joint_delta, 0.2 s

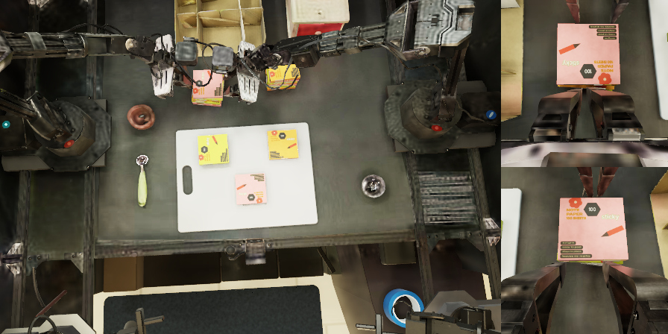R joints -15 22 16 26 17 -35, 103 54 53, 2 61 -79, 100 -3 0, 40. L joints 30 -6 50 -41 25 67, 120 155 55, -3 -51 -86, -100 3 2, 4. Camera -312 13 1002, 20 -1 -98, -5 -100 0

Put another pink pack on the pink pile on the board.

R500503499501502496499 L499500503490497511499
